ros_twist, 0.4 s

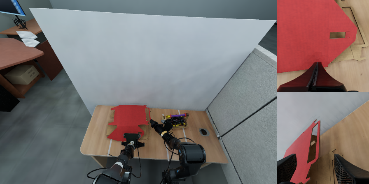R 338 -33 108, 82 47 -33, 7 -66 -75, 59. L 208 106 36, 64 -15 -76, -3 -99 17, 0. Camera -120 79 924, 69 3 -72, 8 -100 3

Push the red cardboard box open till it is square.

right_twist: {linear: {x: 0.002, y: 0.000, z: 0.000}, angular: {x: 0.37, y: 0.05, z: -0.03}}
right_gripper: {position: 0.060}
left_twist: {linear: {x: 0.000, y: 0.000, z: 0.000}, angular: {x: 0.00, y: 0.00, z: 0.00}}
left_gripper: {position: 0.000}
